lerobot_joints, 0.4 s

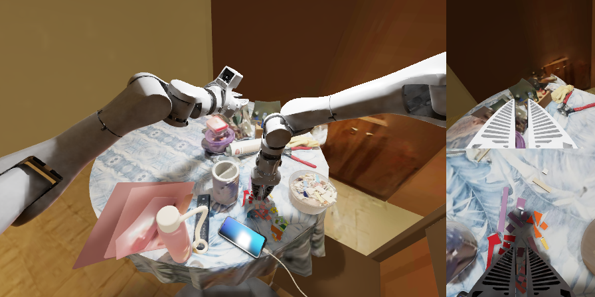R joints 46 -31 -129 -88 166 -27 -49, 480 -132 16, 0 0 -100, -6 -100 0, 19. L joints 2 40 47 -122 -57 53 22, 678 -52 345, 79 -50 -36, -60 -73 -32, 23. Base. Camera 55 24 648, 75 -1 -66, -1 -100 1
{"right_j1.pos": 46.3, "right_j2.pos": -31.2, "right_j3.pos": -129.5, "right_j4.pos": -88.0, "right_j5.pos": 166.2, "right_j6.pos": -27.1, "right_j7.pos": -48.7, "right_grip.pos": 16, "left_j1.pos": 2.2, "left_j2.pos": 39.8, "left_j3.pos": 47.3, "left_j4.pos": -121.8, "left_j5.pos": -57.4, "left_j6.pos": 53.3, "left_j7.pos": 22.3, "left_grip.pos": 19, "forward.pos": 0.0, "left.pos": 0.0, "turn_left.pos": 0.0}

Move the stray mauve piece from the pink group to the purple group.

{"right_j1.pos": 46.2, "right_j2.pos": -31.2, "right_j3.pos": -129.5, "right_j4.pos": -88.0, "right_j5.pos": 166.1, "right_j6.pos": -27.0, "right_j7.pos": -48.6, "right_grip.pos": 7, "left_j1.pos": 2.2, "left_j2.pos": 39.8, "left_j3.pos": 47.3, "left_j4.pos": -121.8, "left_j5.pos": -57.4, "left_j6.pos": 53.3, "left_j7.pos": 22.3, "left_grip.pos": 20, "forward.pos": 0.0, "left.pos": 0.0, "turn_left.pos": 0.0}
